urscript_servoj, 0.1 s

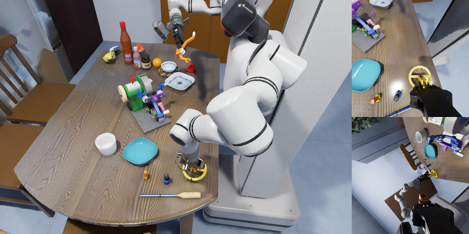R joints 33 73 -105 -61 -33 -100 208, 264 -109 362, -23 96 -16, -50 -26 -83, 24. L joints -29 -45 155 112 83 41 250, 168 272 87, -8 -28 -96, -98 18 3, 18. Camera 158 725 807, 11 -70 -71, -99 -15 -1
servoj([0.5704, 1.2803, -1.8334, -1.0576, -0.5825, -1.7460, 3.6244]) # right
rq_move(161) # right
servoj([-0.4982, -0.7788, 2.7021, 1.9484, 1.4507, 0.7072, 4.3630]) # left
rq_move(184) # left

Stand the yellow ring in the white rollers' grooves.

servoj([0.6376, 1.1533, -1.7690, -1.2243, -0.6713, -1.5876, 3.6047]) # right
rq_move(255) # right
servoj([-0.4971, -0.7448, 2.6191, 1.9276, 1.2088, 0.7612, 4.3749]) # left
rq_move(255) # left
